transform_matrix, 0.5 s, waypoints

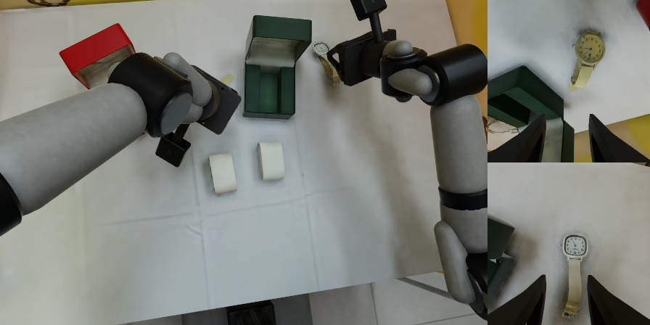R 521 -168 82, 53 18 -83, 30 -95 -1, 35. L 447 85 100, 34 -25 -91, 61 79 1, 35. Camera 262 121 627, 12 -14 -98, -12 -98 13
right matrix: 0.789 0.305 0.533 0.521 0.246 -0.952 0.181 -0.168 0.562 -0.012 -0.827 0.082; gripper: 0.035
left matrix: -0.716 0.611 0.337 0.447 0.559 0.791 -0.248 0.085 -0.419 0.010 -0.908 0.100; gripper: 0.035

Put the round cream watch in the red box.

right matrix: 0.782 0.304 0.544 0.524 0.247 -0.953 0.177 -0.170 0.572 -0.004 -0.820 0.085
left matrix: -0.600 0.746 0.287 0.481 0.678 0.665 -0.312 0.083 -0.424 0.008 -0.906 0.085; gripper: 0.036
